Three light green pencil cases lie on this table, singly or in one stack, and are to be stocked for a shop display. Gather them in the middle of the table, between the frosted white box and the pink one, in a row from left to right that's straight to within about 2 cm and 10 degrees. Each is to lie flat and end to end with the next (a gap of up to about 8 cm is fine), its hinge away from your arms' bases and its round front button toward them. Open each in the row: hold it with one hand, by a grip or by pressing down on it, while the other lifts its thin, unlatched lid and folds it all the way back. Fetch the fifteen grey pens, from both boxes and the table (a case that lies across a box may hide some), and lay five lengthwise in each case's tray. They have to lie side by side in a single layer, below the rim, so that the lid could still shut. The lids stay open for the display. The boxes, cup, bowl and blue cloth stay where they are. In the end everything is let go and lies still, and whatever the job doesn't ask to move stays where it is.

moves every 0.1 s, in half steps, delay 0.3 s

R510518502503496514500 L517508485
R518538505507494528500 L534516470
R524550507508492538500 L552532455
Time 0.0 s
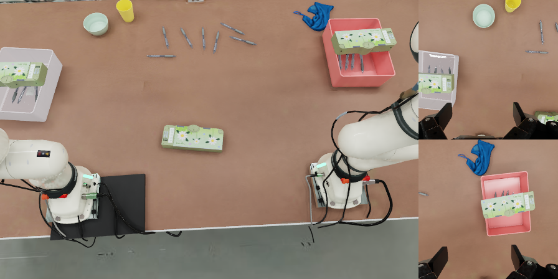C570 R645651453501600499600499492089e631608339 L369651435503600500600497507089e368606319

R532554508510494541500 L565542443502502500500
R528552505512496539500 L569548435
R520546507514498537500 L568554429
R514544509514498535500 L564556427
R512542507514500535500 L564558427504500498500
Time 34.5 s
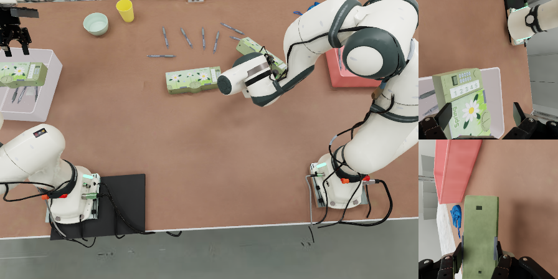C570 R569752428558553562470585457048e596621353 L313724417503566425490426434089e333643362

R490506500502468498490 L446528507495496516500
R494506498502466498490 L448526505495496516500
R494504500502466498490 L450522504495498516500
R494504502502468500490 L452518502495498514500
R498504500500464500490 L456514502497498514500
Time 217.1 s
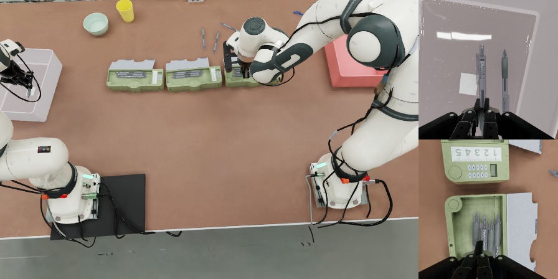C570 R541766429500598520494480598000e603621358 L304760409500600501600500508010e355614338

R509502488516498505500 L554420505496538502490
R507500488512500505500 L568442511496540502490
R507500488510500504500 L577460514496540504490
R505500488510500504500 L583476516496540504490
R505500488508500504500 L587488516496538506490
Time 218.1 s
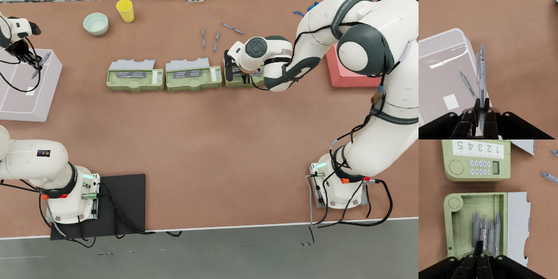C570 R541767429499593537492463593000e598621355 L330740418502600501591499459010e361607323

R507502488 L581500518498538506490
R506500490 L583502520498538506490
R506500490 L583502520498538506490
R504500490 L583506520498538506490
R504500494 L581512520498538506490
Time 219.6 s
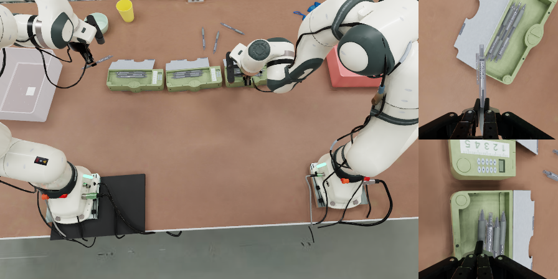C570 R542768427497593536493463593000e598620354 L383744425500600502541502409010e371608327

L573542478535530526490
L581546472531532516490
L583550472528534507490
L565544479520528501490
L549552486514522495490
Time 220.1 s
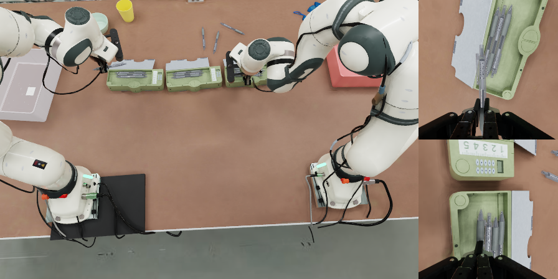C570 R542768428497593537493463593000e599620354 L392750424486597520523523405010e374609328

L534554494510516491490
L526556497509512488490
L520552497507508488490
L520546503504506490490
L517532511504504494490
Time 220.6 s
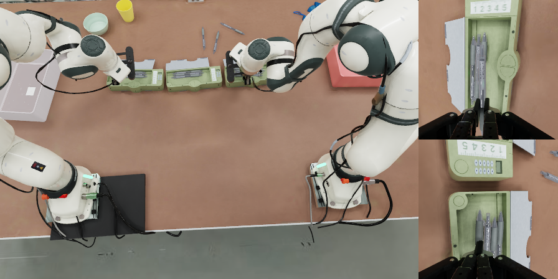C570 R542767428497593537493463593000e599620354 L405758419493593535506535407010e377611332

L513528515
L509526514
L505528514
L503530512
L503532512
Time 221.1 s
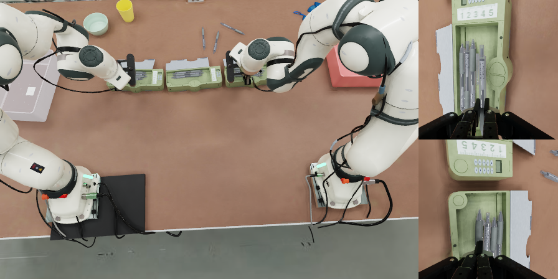C570 R542767428498593537493463593000e599620354 L407763418497593537505537407010e379613337

L503530512
L503524512
L504520510
L502518506
L502516506
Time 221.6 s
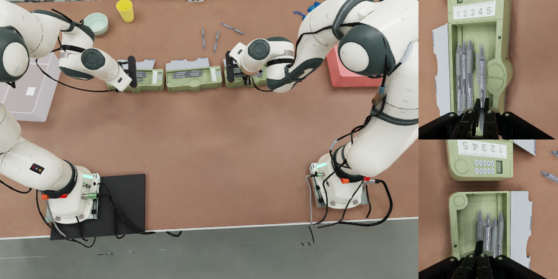C570 R542767428498593537493463593000e599620354 L407765419497593537505537407010e380615340

L502516506
L502514506
L502514504
L504510504
L502506502
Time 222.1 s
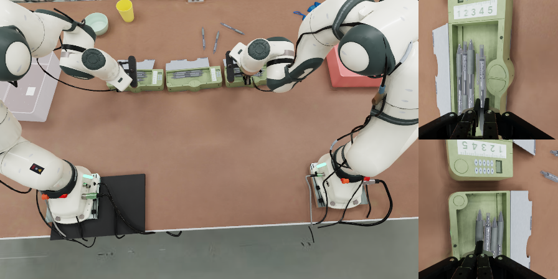C570 R542767428498593537493463593000e599620354 L407766419497593537505537407010e381615341

hold
hold
L498494500
L498494500
L498494500
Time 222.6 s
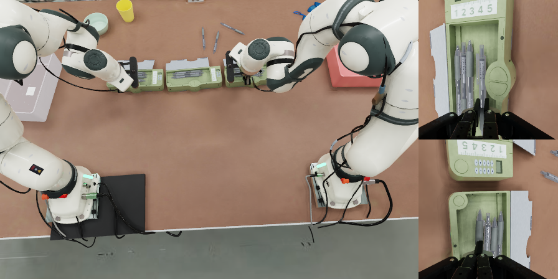C570 R542767428498593537493463593000e599620354 L407768420497593537504537407010e382617343

L500494500
L500494500
L500494500
L500494500
L500494500
L500494500
L498496498
L498496498
hold
L498500496
L498502496
L496502496
R500494496 L496506504500504500490
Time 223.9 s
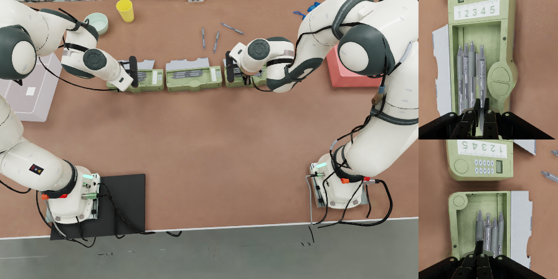C570 R542768428498593537493463593000e599620354 L407767420498593537505537407010e382616343

R500486494 L493508514500506500490
R502486502500500500531 L495508516
R504486510502500500531 L497506518
R506494510502500500530 L501508516498504498514
R506504506500502500517 L505512514498504498512
R504510502 L505512518498504498512
R504514502 L503514522
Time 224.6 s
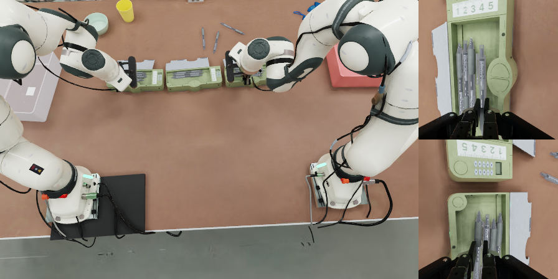C570 R542767429497593537492463593020e599620354 L406767420498593538503538407010e381616343

R502516504 L503516526
R502514504 L502518532
R502510508 L503520528
R502508508 L503522524
R501508512 L505522518
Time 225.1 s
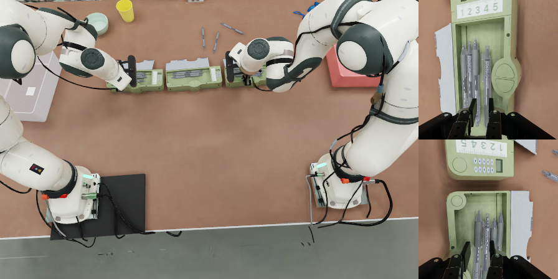C570 R542769429498593536492463593031e598621355 L406767422499592538503538408021e381617343

R501508516 L505520516
R501508520 L505506512
R503508520 L506490508
R503508518 L504470502
R501508514 L502450490
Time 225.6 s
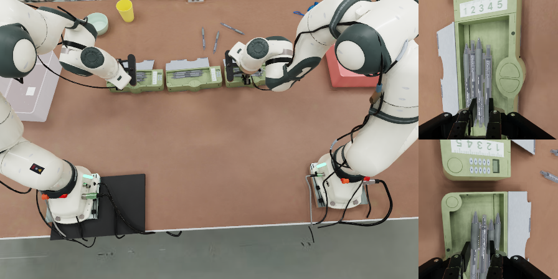C570 R542769431498593537493463593031e598622356 L406767423499592538503538408021e381617343

R502508510 L489440485494498494500
R502508506 L477444481494496494500
R502508502 L463446482490494492500
R500508502 L459458480490494492500
R502496498 L459464482487492489500
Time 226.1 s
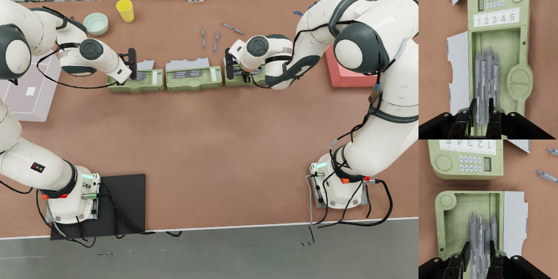C570 R542769433498593538493462592031e598623357 L408762426502593536504536407021e379615341

R502496498 L453472478487490489500
R500482494 L441468479481484483500
R500460490 L429464482475480477508
R501438486 L419458486471476473508
R500426510502506502500 L414452490468472466508
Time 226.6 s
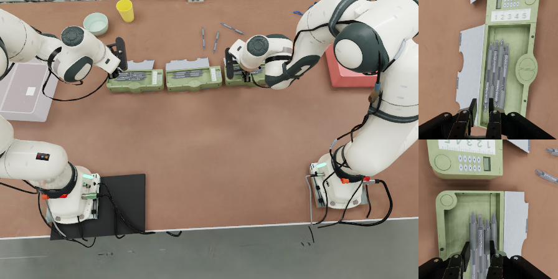C570 R542769433498593537492463592031e598622357 L401754427509595531515530406021e372611333

R500422532502510504500 L416446498466472462500
R501436558502516508500 L430444507470476464500
R498454576501520512500 L447450511473478471500
R496472580501520512500 L463462510477482475500
R490488584499520514500 L470468509477482475500
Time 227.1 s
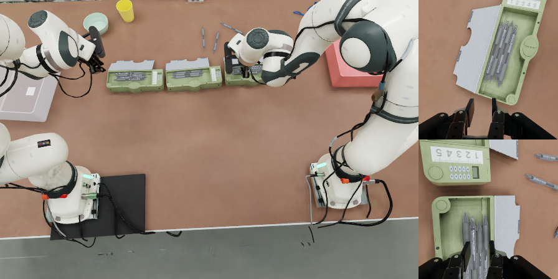C570 R540762438496593537496463593031e601621357 L383748426521596516535508407030e369608327

R482500585497522516500 L468470508477480475500
R476508587497522516500 L466470508477478477500
R473508593497522516500 L453470510479474481500
R471508595497522516500 L443472511481470485500
R471506593497520516500 L437474511483468489500
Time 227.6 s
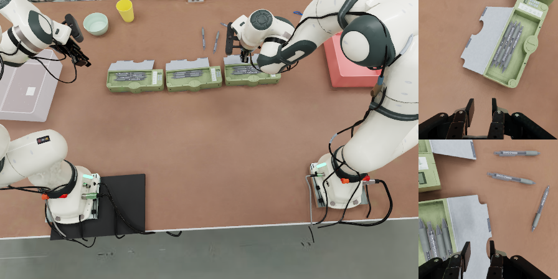C570 R540758454493592538512463592031e602624362 L372741426530595507546492412030e365608326

R471504595497522516500 L432476505482468491500
R471504595495522516500 L428478498482468493500
R471502593495522516500 L426478494482470495500
R471502595495522516500 L423482486482468495500
R469504597495522518500 L421482482482468495500
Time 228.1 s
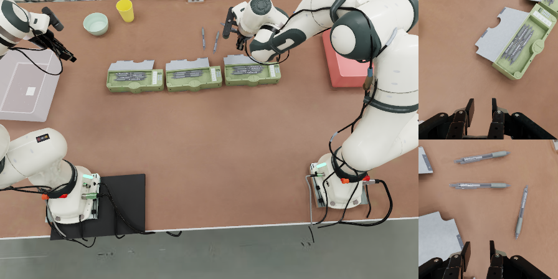C570 R537760469489592538527466590031e602632371 L359736427534594506561483423030e362608325

R469504595495520518500 L423484478482470495500
R470508589495518516500 L423488470482470495500
R470510581495518514500 L424490464482468495500
R470512571497516512500 L428492462482468495500
R471516559497512512500 L428496458482468495500
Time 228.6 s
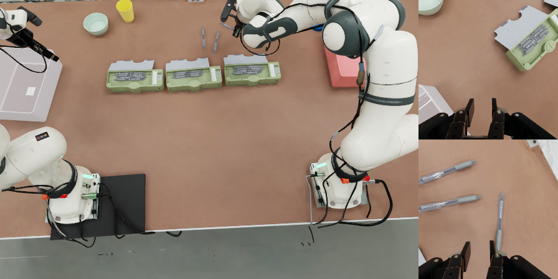C570 R535761487485592537542472586031e602642379 L343733424535594506575476439030e359608324

R471520551498510510500 L428498456482468497500
R476520543496510510500 L432500457482470497500
R478522535496508508500 L436516459482470495500
R479524529498506506500 L438532459482468495500
R479522523498504504500 L444544465482470495500
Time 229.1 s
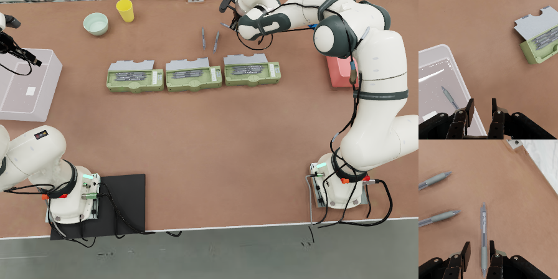C570 R533764499483591538551476582031e601653385 L327733417535594506586471459030e356608323

R479520517 L459570472482470495500
R479514515 L473588483482468495500
R479510511 L480596491482470497500
R480504509498502504500 L492604498482468497500
R480500505 L500606500484468497500
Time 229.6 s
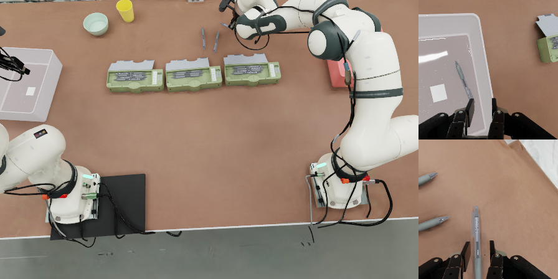C570 R533770504482591538555477581031e601661389 L315738409535593506592467480030e352609324

R480498503 L504600504486468497500
R480496499 L510574504490476498500
R482494497 L512562507494484496500
R482492495 L514552509496488496500
R482490495 L511546511498490496500
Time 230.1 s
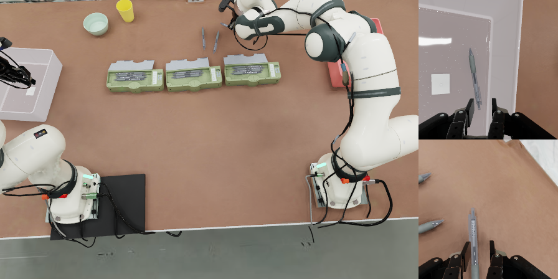C570 R532773506481591538556478580031e600665390 L312755407534594504594466501030e345614332

R482490495 L511544511498490498500
R482490495 L511540511498492498500
R486492495 L511536511498492496500e481518519
R490496498 L513532511498494496500e481516517
R496498498 L511530513500494496500
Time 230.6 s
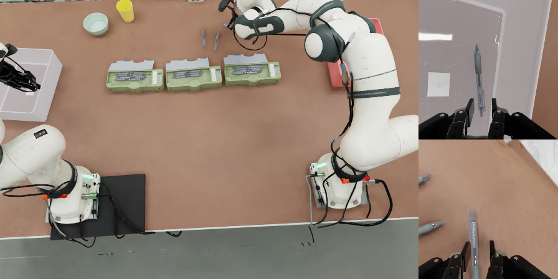C570 R531772506481591537556479580031e600665390 L312764407534594503594466507030e342617337

L511530513500494496500
L509530512500494496500
L511524513498494496500
L511518513
L511512515
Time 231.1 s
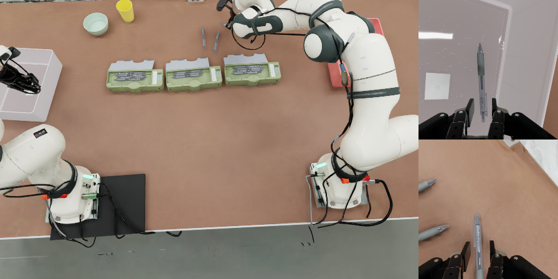C570 R529772505480591537556480580031e599665389 L312767407534594503594466509030e340619339

L509508514
L509508516
L509508514
L506508510
L504506504
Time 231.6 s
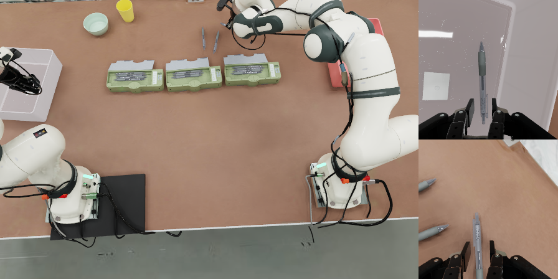C570 R530772505481591537556479580031e599665389 L313769407534594503593465510030e339620340

hold
hold
L500496498
L500494500
L502496500
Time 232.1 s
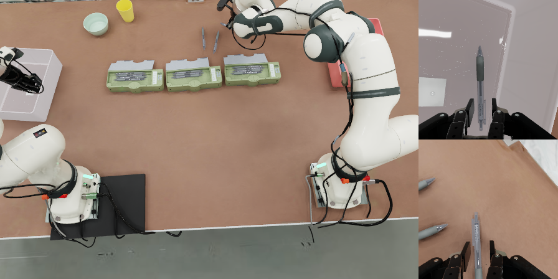C570 R530772505481591537556479580031e599665389 L314771408536593503593464511030e338621341

L502496498
L502496498
L500496498
L500496496
L500496496
L500496496
L500496496
L500496496
L500496496
L502496496
L502498496
L502500496
L502500494
L502500494
R498506500500498500500 L502506496
R496514502 L502510498
R496520502 L500514502
R496524504 L498520504
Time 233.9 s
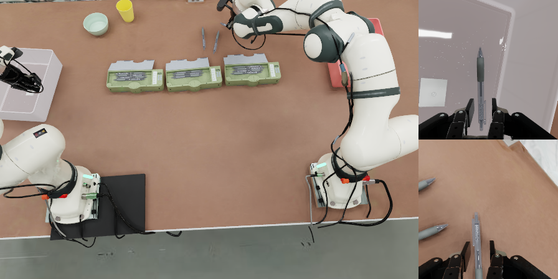C570 R530772505481591537556479580031e599666389 L314770409536593504593464511030e338621341

R496524506 L498524506
R494520510 L498526506
R493516512 L496528506
R493512514 L496530508
R493510516 L494530508
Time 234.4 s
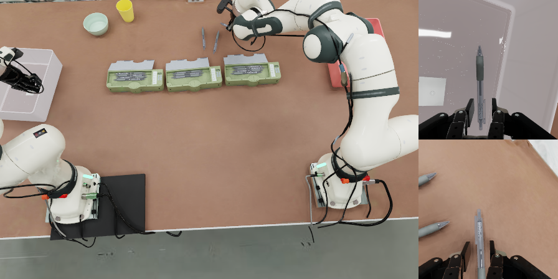C570 R530775504481591536555480581031e599667390 L314770408536593503593464512030e338621341

R493510516 L494530510
R493512516504500500483 L491532512504500502484
R491516516504500500483 L491534512504500502484
R491516516504500500484 L491532512504502502485
R493516514 L491528512
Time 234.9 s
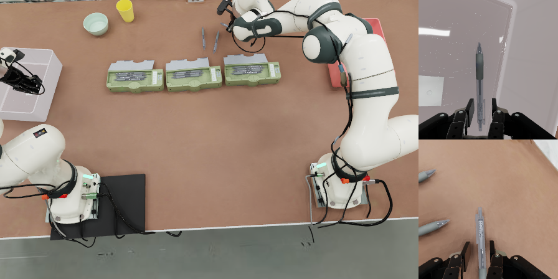C570 R530776504481591536555480581030e599667390 L315772408537593503592463512029e338621342

R493516514 L493524512
R495516512 L493522512
R495518512502500502486 L491524514502500502486
R495518512502500502486 L491524514502500502485
R498494502502500502487 L493496512502500502487
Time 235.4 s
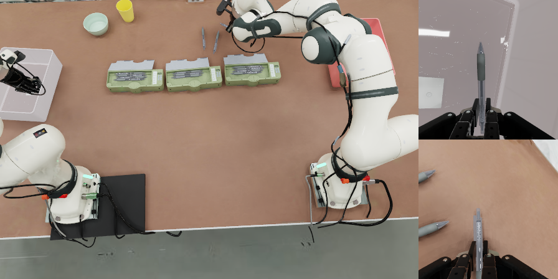C570 R530777504481591536555479581014e599668390 L315774407537593503592463511014e337622342

R500468490500498500490 L493468512502500502491
R507446448494488500490 L493426512502500502491
R512424411490476498490 L495384512502500500491
R514428411490480498490 L498396506
R520438425490486498490 L496424500
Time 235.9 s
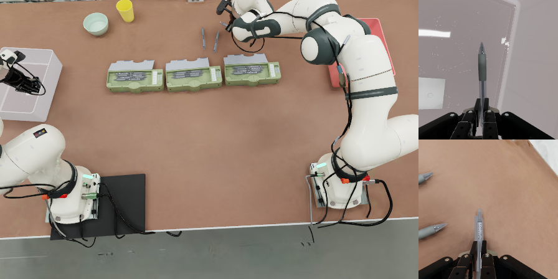C570 R529776505481591537554478581010e599667389 L314772408536593504593464511009e338621341

R521456445494492498490 L496462494
R516474459494496500490 L499492488494498502491
R512484467 L499506488494500502491
R507484472 L498508492
R507484476 L496504498
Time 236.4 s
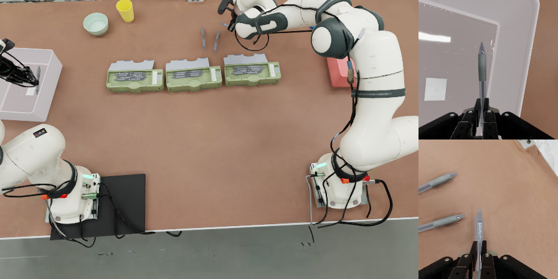C570 R530769498479592533547480586010e602658388 L314758410537593506592463510009e343616335

R507488480 L496502502
R505498484 L498500504
R503504488 L498500504
R500508496 L498500506
R498508502 L498500506
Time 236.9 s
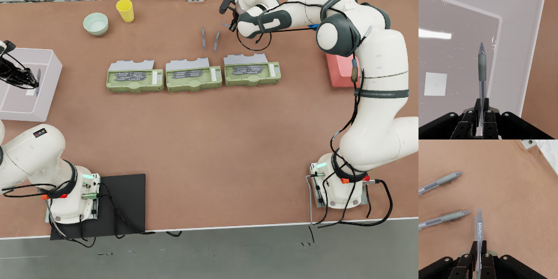C570 R531766495478592532547482586010e604654387 L314759409536593504593464511009e343616335

R498504506 L498500506
R498502508 L498500506
R498502508 L498500506
R498502508 L498500506
R498502508 L500502504
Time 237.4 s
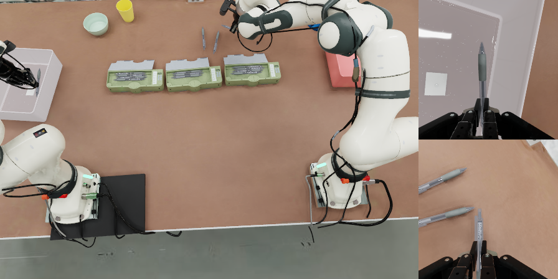C570 R531767493478593530546482587010e605653387 L314759409536593504593464510009e343616335

R498502508
R498502506
R498502506
R496502506
R498502506
R498504506
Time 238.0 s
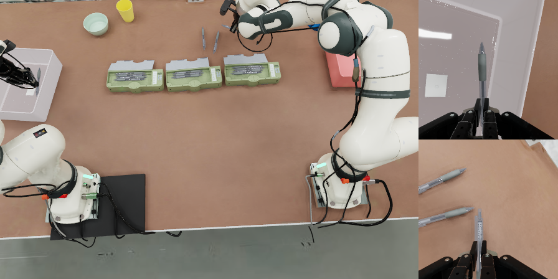C570 R531767494478593531546482587010e605653387 L314759409536593504593464510009e343616336

R498504504
R498504502
R498504500
hold
hold
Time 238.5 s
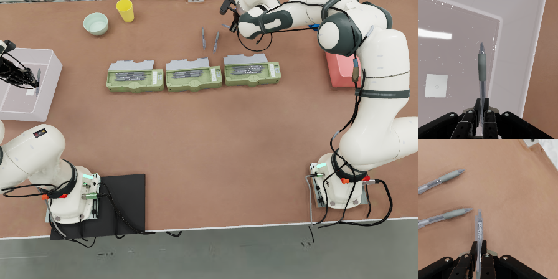C570 R531767494478592531547482587010e605653387 L314760409536593504593464510009e343616336

hold
R501492470498492498490 L502474500502504502491
R507486440496484498490 L504448500504510504491
R514480413492478498490 L508424500506514504491
R520478415492480498490 L508428496506512504491
R531470401490480500490 L520428495508518506491
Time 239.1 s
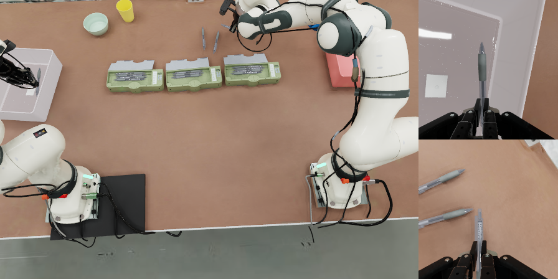C570 R531767494477592531546482587010e605653387 L314759409536593504593464510009e343616335

R537464392490478500490 L530436491510526508491
R538464378490474500490 L543440490510532508491
R537468396492480498490 L541456488510528508491
R537470392494478498490 L551468484510528508491
R538470386494478498490 L559478483510530508491
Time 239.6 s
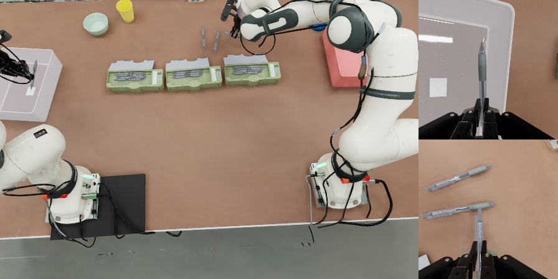C570 R531766481473594522534487593010e610647385 L316747412533594503594467499009e348612330

R536470376492474500490 L569484483512534509491
R535472396494480498490 L555488485510528508491
R539470394494480498490 L555494489511528511491
R539470390494478500490 L555500491513530513491
R540468380494474500490 L561506491513534513491
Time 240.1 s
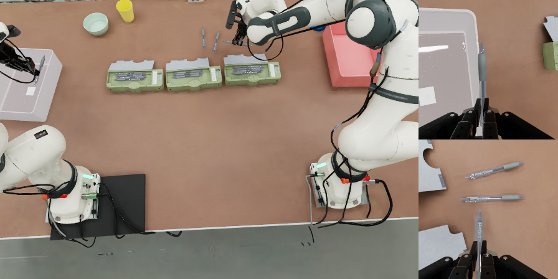C570 R533763468470594515523492597010e616639381 L325742412532595502594469484009e353610327

R539472398496480498490 L551506488511528513491
R543474396496480498490 L551506488511530513491
R543476390496478498490 L553504489511532513491
R542476380496474500490 L559506491513534513491
R541480400496480498490 L547504488511528511491
